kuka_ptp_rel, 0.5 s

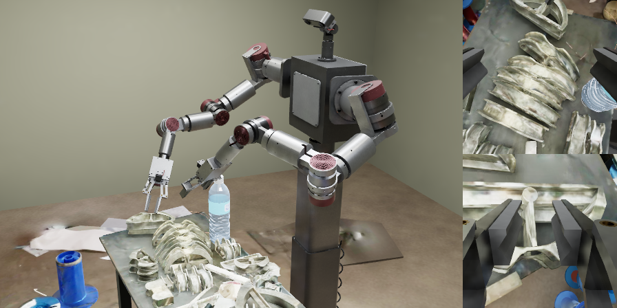R joints 152 -83 -93 -28 37 61 -71, 614 -103 91, 38 49 -79, 91 -33 24, 25. L joints 22 55 -28 -88 -75 57 4, 518 146 253, 28 -62 -73, -91 -42 0, 81. Camera 938 1679 966, -32 -88 -34, -94 34 0

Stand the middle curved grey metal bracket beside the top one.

R: PTP_REL {A1 1.58, A2 -0.72, A3 0.28, A4 9.93, A5 1.93, A6 -6.69, A7 -5.42}
R: GRIP(0.0)
L: GRIP(82.4)
